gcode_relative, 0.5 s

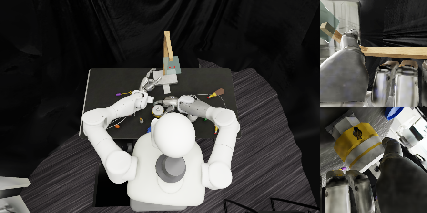R 410 74 81, -43 56 -71, -80 -60 1, 77, tips -52 -58 203, -50 -149 201, -17 -80 100, 3 -81 93, 21 -87 83. L 586 96 268, 46 -86 21, 84 35 -42, 95, tips -49 52 199, -52 164 197, -13 80 100, 8 81 93, 26 87 83. Camera 1 43 1275, 35 2 -94, 9 -100 1

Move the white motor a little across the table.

T1 G91 G1 X0.3 Y-0.5 Z-3.6 A0.0 B0.1 C-0.1 S93.5
T1 M100 (thumb) -2.7 6.9 -1.0
T1 M100 (index) -2.4 -5.5 -1.1
